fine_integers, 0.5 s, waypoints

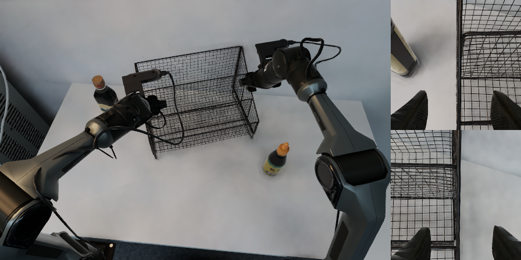R 502 -138 214, 47 15 -87, 30 -95 0, 46. L 393 197 207, 61 19 -77, 30 -95 0, 46. Camera -36 1 789, 53 5 -85, 8 -100 0
50237,-13812,21441,-29298,-4558,-7789,4597,39256,19733,20724,-28269,-4291,-10253,4581

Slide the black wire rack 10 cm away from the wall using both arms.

51899,-12944,18389,-29208,-4543,-7831,4022,41253,20131,17689,-28282,-4319,-10333,4014
